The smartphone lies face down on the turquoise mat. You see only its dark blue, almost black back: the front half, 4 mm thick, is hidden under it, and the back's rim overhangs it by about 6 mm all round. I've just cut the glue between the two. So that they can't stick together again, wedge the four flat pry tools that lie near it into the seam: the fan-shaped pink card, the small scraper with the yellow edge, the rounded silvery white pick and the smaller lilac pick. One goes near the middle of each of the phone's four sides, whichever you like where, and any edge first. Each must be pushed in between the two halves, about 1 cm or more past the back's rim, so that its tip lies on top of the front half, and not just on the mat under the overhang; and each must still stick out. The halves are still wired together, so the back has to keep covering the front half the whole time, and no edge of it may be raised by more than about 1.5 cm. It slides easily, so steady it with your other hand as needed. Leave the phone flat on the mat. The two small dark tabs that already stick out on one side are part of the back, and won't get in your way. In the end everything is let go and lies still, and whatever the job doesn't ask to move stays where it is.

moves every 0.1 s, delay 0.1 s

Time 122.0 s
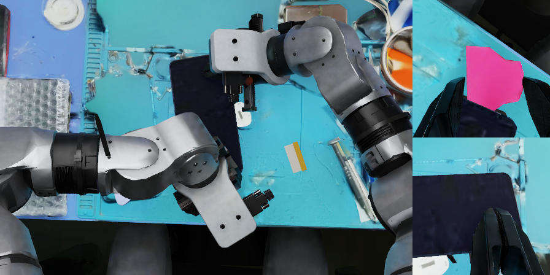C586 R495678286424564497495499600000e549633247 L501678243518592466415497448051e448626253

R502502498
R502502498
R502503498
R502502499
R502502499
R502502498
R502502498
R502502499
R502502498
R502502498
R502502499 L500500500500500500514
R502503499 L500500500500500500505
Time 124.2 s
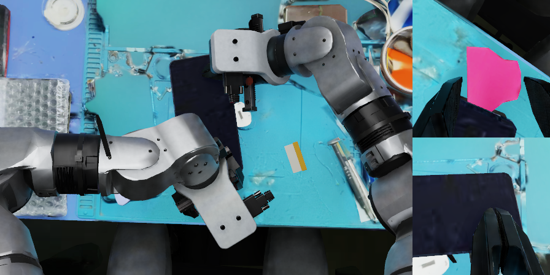C586 R495678286424564497495499600000e549633247 L501678242518592466415497448056e448626253

R502502499
R502502499
R502502499
R502502499
R502502499
R502502499
R502502499
R502502499
R502495499 L500494500
R502488498 L500489499
R504484495503493498500 L501484500499493496500
R504481495507484498500 L501483501497485492500
R504482494510478499532 L501485506495481490460
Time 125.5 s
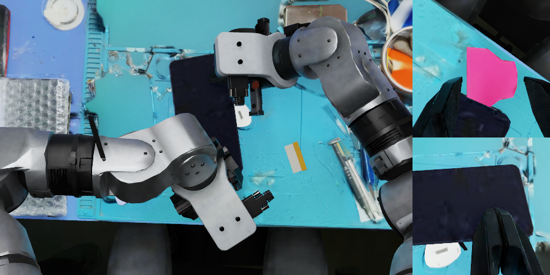C586 R498677283427568492492502600000e551633246 L501675242521592466417498444056e446626253

R506485493511477499532 L502486510495480489460
R509490491511477498522 L501491514495480489460
R509491491511477498500 L501494516495480489478
R508491491511476499500 L501497517495481489495
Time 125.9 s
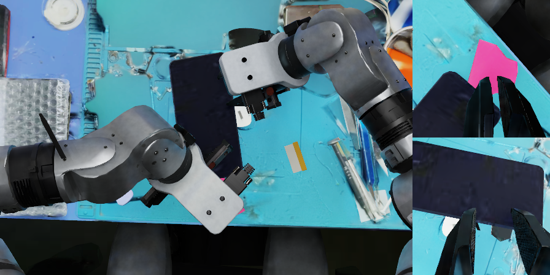C586 R503675279435574480466495594031e553630248 L500672245539586467434501425003e439626247

R509491491511476499500 L500498519495480489500
R509491491511476499500 L499498519495480489500
R510492491511476498500 L499497519496479489500
R509491491511476499500e507485508 L499497519496479489500
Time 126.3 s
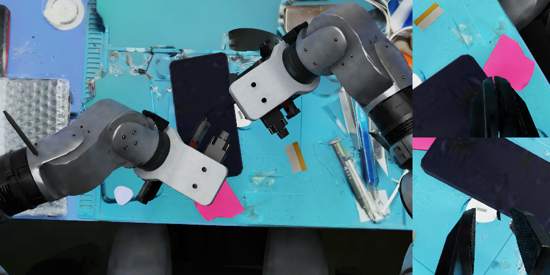C586 R508675274447579470441490580031e555628249 L500672250557578472454501411000e434628241

R509491491511476499500e508483508 L499497519496479489500
R507491489510476500500 L498497519495480489500
R505492487509476500500 L497498519495480489500
R507492489510476499500 L498497514497487493500
